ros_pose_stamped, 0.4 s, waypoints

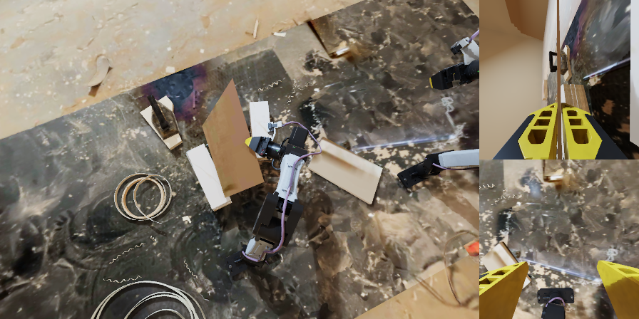R 272 -444 308, 44 0 -90, -2 -100 -1, 94. L 377 238 177, 74 62 -27, -6 -34 -94, 4. Camera 114 395 1023, 25 -11 -96, -42 -91 0
right_pose: {position: {x: 0.2724, y: -0.4442, z: 0.3078}, orientation: {x: -0.974, y: 0.010, z: -0.225, w: 0.001}}
right_gripper: {position: 0.0944}
left_pose: {position: {x: 0.3772, y: 0.2375, z: 0.1769}, orientation: {x: -0.755, y: 0.256, z: -0.315, w: 0.514}}
left_gripper: {position: 0.0040}

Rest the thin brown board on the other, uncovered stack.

left_pose: {position: {x: 0.3978, y: 0.1117, z: 0.1658}, orientation: {x: -0.732, y: 0.315, z: -0.360, w: 0.486}}
left_gripper: {position: 0.0000}
